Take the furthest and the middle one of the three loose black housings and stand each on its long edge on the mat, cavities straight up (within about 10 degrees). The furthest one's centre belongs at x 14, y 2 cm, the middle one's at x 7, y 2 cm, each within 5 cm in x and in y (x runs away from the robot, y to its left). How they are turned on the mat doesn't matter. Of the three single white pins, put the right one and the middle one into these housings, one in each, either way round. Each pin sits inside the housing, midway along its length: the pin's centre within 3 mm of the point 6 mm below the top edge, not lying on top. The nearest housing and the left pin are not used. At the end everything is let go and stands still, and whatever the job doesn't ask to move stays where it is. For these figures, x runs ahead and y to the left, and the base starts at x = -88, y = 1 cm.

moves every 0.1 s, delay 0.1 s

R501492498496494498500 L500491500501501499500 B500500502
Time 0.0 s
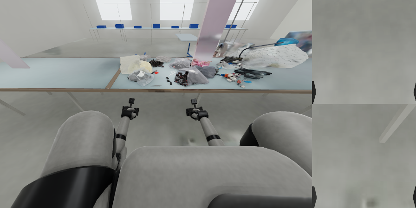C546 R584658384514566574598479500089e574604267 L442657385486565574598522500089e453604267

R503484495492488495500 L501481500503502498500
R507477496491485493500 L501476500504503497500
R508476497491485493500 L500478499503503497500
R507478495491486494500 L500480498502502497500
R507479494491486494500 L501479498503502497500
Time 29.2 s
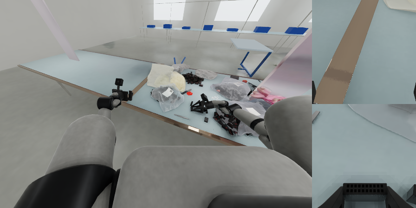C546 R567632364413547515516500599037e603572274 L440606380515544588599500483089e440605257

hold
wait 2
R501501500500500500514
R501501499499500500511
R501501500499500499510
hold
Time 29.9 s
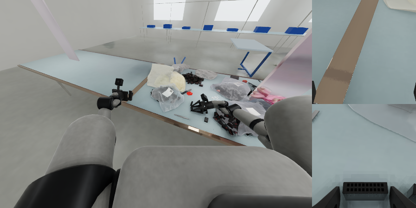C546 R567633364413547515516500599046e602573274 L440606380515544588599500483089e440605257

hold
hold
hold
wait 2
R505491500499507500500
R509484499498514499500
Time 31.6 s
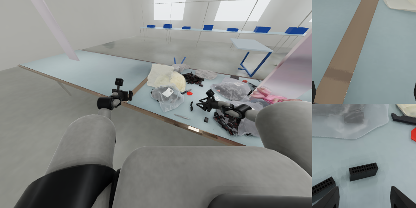C546 R578622371444547568572488568046e615557261 L440606380515544588599500483089e440605257

R508497506504518498500
R509496507505518498500
R509497507505518498500
R508499507504518499500
R505498507504517499500
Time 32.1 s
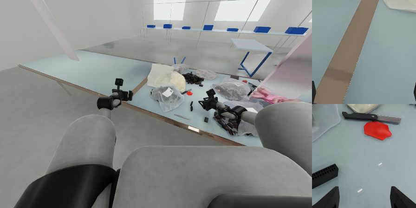C546 R585620375472543586589478540046e615558260 L440606380515544588599500483089e440605257

R505498507505517499500
R506498507505517499500e493525499
R505499506505518499500e481566481
R504502505501517502500
R502515498496517507500
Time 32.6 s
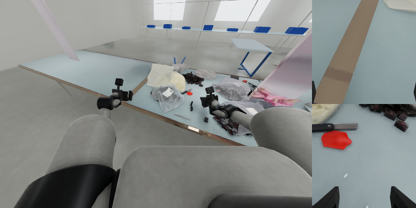C546 R591615381502535594595471508046e609573259 L440606380515544588599500483089e440605257

R499523497491515510500
R501510503492514511500
R505498508494514510500
R505501508494514510500
R504505507493515510500e448523524
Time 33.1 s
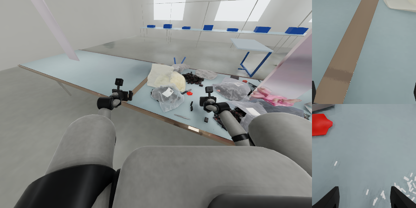C546 R593622381519550584598485486046e589598259 L440606380515544588599500483089e440605257

R505507506492515510500e448516528
R501506508492514511500
R501505508492514511500
R503505507494513509500
R501505506495510507500
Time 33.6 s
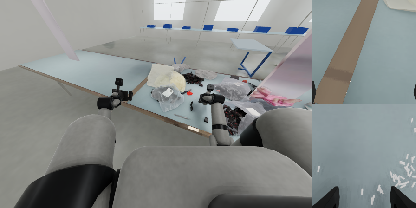C546 R596626384530566569593497463046e567603273 L440606380515544588599500483089e440605257

R500505503496506505500
R501504501499503502500
R501506500e487500503
R502509499e485501502
R498510500
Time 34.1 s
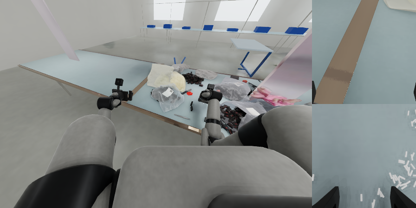C546 R597628385532570564590499456046e559601279 L440606380515544588599500483089e440605257

R499508500
R501505499
R501503499e493500501
R501502500e493500501
hold
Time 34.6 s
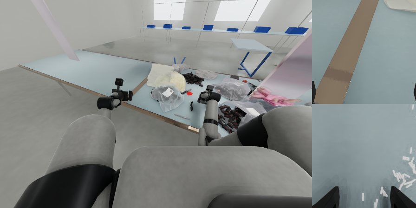C546 R597631385531570564590499456046e556602279 L440606380515544588599500483089e440605257

hold
hold
hold
R500502500500499500465
R500504500500498500465
R499505500500498500480
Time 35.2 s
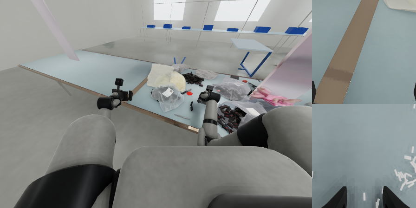C546 R597631385531570564590500456033e555602280 L440606380515544588599500483089e440605257

R500507500e491500501
R499507500499498500500e488500502
R496507501500497501500
R498506500
R500506499
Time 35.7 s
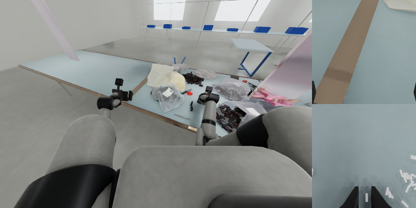C546 R596633386528570565592501460011e553602279 L440606380515544588599500483089e440605257

R500505500e493499502
R500505500e491499502
R498503500
R498503500
R499503499
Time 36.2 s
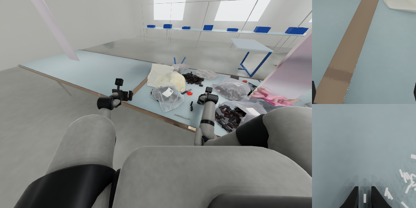C546 R597635386529570566592500460011e551602280 L440606380515544588599500483089e440605257

R499503499
R499503499
R499503499
R499503499
R499503499
R499503499499500500489
R499502499499500500489
R499503499
R499502500
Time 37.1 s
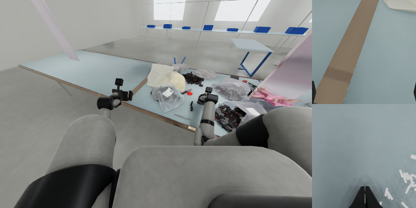C546 R597635386529570566592500460001e551602280 L440606380515544588599500483089e440605257

R500502499
R499502499
R499502500
hold
R499494499
R499485499
R498479499500501500500
R498473502
R484477498501502499500
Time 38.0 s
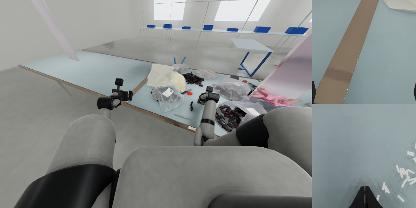C546 R596632384528571564591500459001e550602280 L440606380515544588599500483089e440605257

R473481494
R472488495501501500500
R477495491499503500500e471500496
R479494490499503499500e469499496
R472492495501501502500
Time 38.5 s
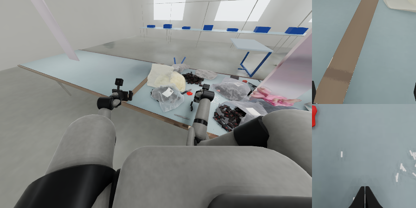C546 R585626381532571563590498456001e541602278 L440606380515544588599500483089e440605257

R480492495
R491495494
R493497495500502499500e485498498
R493497497e483496499
R491496500
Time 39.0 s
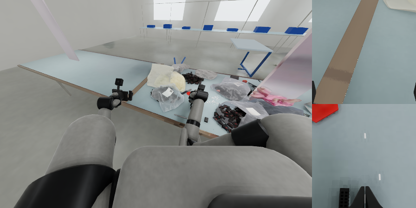C546 R576626379532572562589499455001e532602276 L440606380515544588599500483089e440605257

R496495501
R499496500
R498497501
R499496501
R499497501
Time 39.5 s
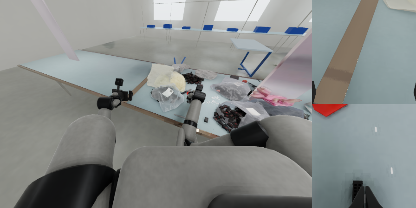C546 R573627379530571563590501456001e529601276 L440606380515544588599500483089e440605257

R498499501
hold
Re495498500
R501496501e495498501
R499496502
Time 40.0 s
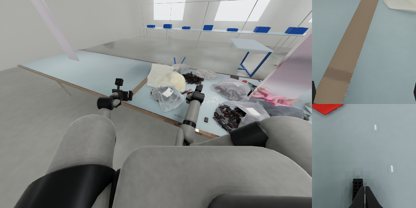C546 R573627379532571563589500455001e528601275 L440606380515544588599500483089e440605257

R500496501
R500496501
R501496501
R501497501
R501498501
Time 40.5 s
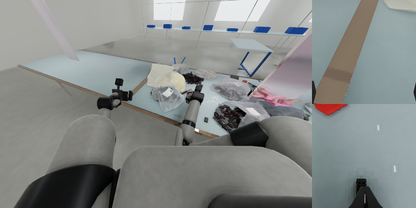C546 R572627379531571563589500455001e527601275 L440606380515544588599500483089e440605257

R501498500
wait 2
R500501500
R499502500
R499503501
R498504501
R497506500
R498507500
R498506500
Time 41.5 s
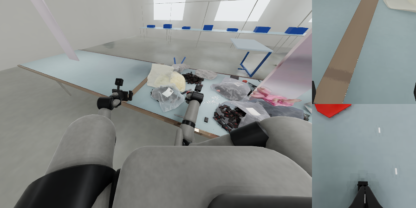C546 R572627380532570564589500455001e527601275 L440606380515544588599500483089e440605257

R499504499
R499502499
R500503499
R500503499
R499502499
R499502499
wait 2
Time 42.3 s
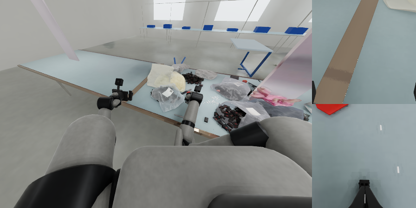C546 R572628380532570564589500455001e526601275 L440606380515544588599500483089e440605257

hold
R500500500500500500515
R500500500500500500515
R500500500500500500511
hold
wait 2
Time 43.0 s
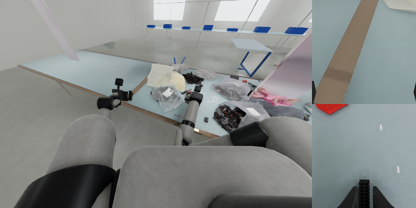C546 R572628380532570564589500455014e527601275 L440606380515544588599500483089e440605257

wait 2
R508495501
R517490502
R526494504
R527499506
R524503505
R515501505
